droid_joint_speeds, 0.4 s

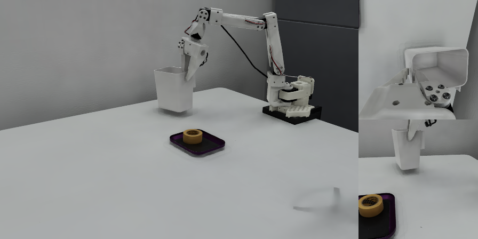R joints 36 12 -20 81 -41, 208 -161 111, 21 -17 -96, 15 -97 20, 3. Camera 738 603 340, -52 -77 -35, -83 56 0

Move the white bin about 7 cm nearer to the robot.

[0.02, -0.05, 0.34, -0.26, -0.03, 0.79]
